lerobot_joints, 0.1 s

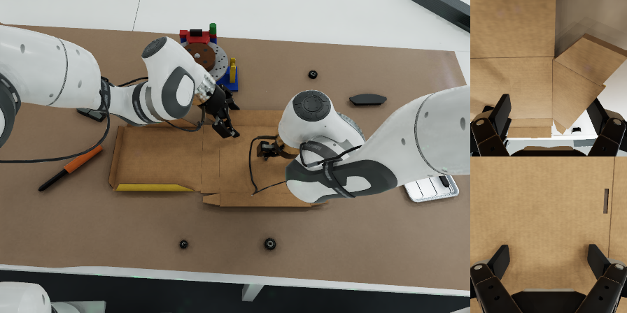R joints 22 10 7 -140 -23 160 49, 460 -136 3, 22 1 -97, 4 -100 0, 87. L joints 6 36 -44 -113 -15 157 -103, 557 -7 22, 2 -57 -82, 100 3 1, 87. Camera -9 7 837, 49 -1 -87, 4 -100 4
{"right_j1.pos": 22.0, "right_j2.pos": 9.9, "right_j3.pos": 7.3, "right_j4.pos": -139.6, "right_j5.pos": -22.5, "right_j6.pos": 160.3, "right_j7.pos": 48.6, "right_grip.pos": 100, "left_j1.pos": 5.9, "left_j2.pos": 36.0, "left_j3.pos": -43.6, "left_j4.pos": -112.8, "left_j5.pos": -15.3, "left_j6.pos": 157.4, "left_j7.pos": -102.9, "left_grip.pos": 100}

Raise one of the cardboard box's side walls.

{"right_j1.pos": 21.9, "right_j2.pos": 12.4, "right_j3.pos": 7.2, "right_j4.pos": -138.8, "right_j5.pos": -22.5, "right_j6.pos": 161.2, "right_j7.pos": 48.5, "right_grip.pos": 99, "left_j1.pos": 7.2, "left_j2.pos": 34.3, "left_j3.pos": -45.7, "left_j4.pos": -115.3, "left_j5.pos": -17.2, "left_j6.pos": 158.5, "left_j7.pos": -103.1, "left_grip.pos": 100}
